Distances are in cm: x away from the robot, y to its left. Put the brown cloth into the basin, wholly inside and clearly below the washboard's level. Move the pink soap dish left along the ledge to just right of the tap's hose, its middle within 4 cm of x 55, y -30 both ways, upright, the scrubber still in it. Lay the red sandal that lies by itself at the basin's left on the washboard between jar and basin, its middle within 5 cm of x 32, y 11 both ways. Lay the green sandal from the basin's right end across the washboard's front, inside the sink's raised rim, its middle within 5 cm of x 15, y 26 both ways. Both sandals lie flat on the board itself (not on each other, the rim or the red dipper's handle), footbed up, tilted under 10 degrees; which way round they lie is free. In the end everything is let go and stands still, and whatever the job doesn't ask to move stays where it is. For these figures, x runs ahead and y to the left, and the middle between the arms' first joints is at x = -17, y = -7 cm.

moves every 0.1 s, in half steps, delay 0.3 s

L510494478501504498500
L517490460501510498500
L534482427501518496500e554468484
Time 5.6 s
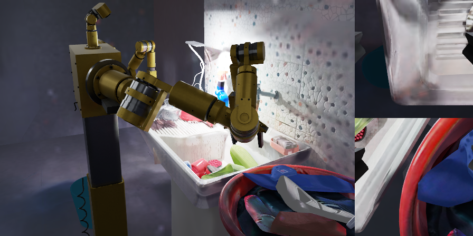C520 R573629532522597514584489447092e554584473 L463653743500600501536501407092e427606765

L544476404501522496500e571454476
L552472401504526495500
L559472393503528493500
L561478390503530493500e581454442
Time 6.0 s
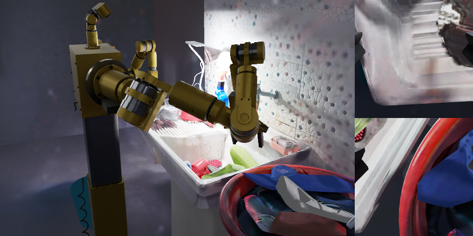C520 R573629532522597514584489447092e554584473 L468651731502600501529500404092e434604762

L563484391503532493500e569450443
L568488401505532491500
L570494397503534493500
L572500396503536493500
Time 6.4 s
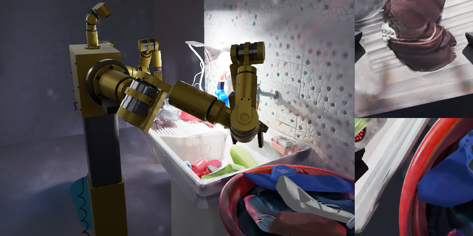C520 R573629532522597514584489447092e554584473 L480646708507600502510501400092e451596750

L573502397505536491500
L569502402505536491500
L572502399503536493500
L572502399503536493500
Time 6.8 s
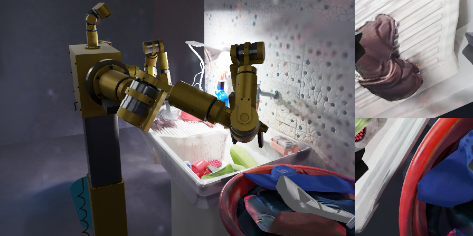C520 R573629532522597514584489447092e554584473 L496645686514599501484503401092e462590735

L569502402505534491500
L571512403505536491500
L569522406505536491500
L567550415505534491500
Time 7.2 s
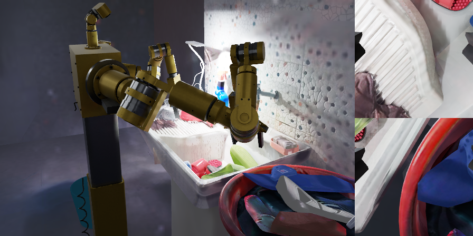C520 R573629532522597514584489447092e554584473 L512645664521598498459507409092e469586720

L558572426503534493500
L544594446504530495500
L533604462504524495500
L516584480504516498500
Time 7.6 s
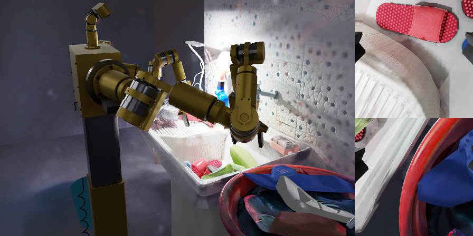C520 R573629532522597514584489447092e554584473 L528651644528596493436514424092e471584706

L506564492503510500500
L501532498
L497514507
L498504506
